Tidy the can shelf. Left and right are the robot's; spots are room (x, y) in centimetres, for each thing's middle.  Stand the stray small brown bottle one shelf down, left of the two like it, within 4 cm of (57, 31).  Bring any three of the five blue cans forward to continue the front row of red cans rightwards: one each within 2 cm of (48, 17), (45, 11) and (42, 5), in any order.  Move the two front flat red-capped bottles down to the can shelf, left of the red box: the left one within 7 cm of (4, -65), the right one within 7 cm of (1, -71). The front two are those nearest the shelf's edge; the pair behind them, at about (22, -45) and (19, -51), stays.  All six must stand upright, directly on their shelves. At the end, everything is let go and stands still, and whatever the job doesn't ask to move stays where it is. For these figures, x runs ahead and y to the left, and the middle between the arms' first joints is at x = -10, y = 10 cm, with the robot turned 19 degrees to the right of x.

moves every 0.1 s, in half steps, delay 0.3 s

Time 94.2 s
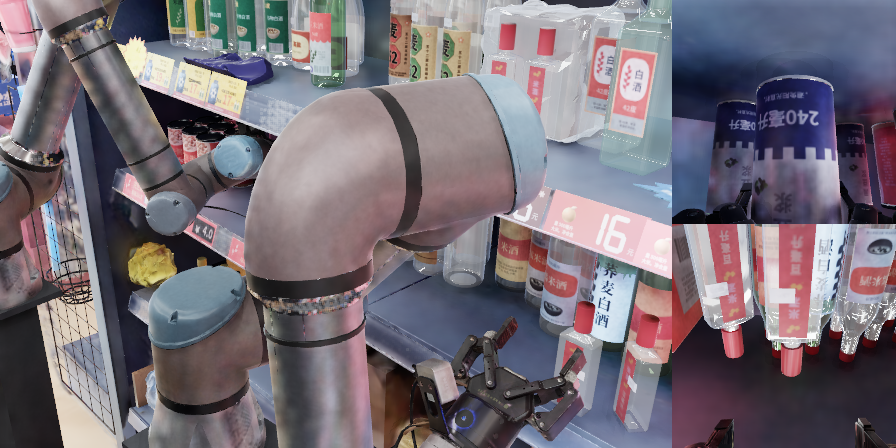C523 R562613434564446555435500576087 L479625626528531591405500530060

L270504558500486500490
L293502549500488500490
L348502535500492500490
L405500520
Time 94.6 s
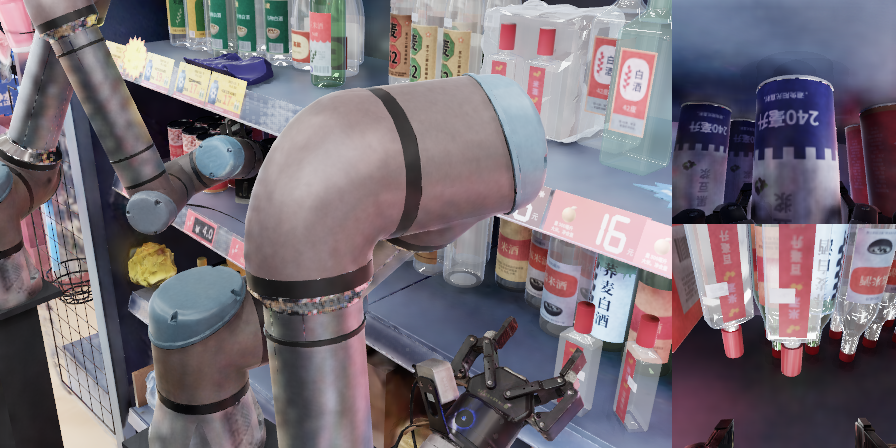C523 R562613434564446555435500576087 L465626629526531591404500527060

L447500511
L475500505
L487500503
L493500502
